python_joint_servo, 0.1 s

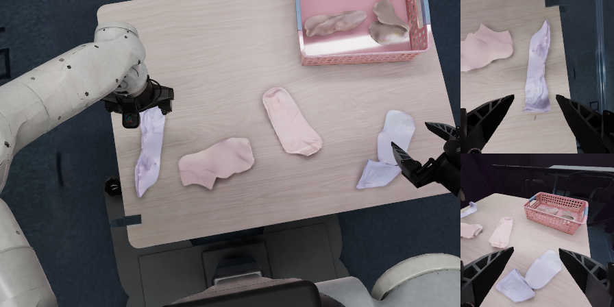R joints -131 -75 133 -104 6 9 57, 246 -401 149, 74 31 -60, 37 -93 -1, 80. L joints 8 -67 36 -69 28 -44 -39, 415 136 89, -13 2 -99, 16 99 -1, 75. Camera 139 -5 1077, 15 -3 -99, -17 -99 0
right.servo_j([-2.287, -1.314, 2.328, -1.806, 0.112, 0.159, 1.003])
right.gripper.move(0.080)
left.servo_j([0.140, -1.167, 0.636, -1.199, 0.490, -0.771, -0.681])
left.gripper.move(0.075)

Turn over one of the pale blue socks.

left.servo_j([0.175, -1.188, 0.643, -1.153, 0.520, -0.767, -0.647])
left.gripper.move(0.076)
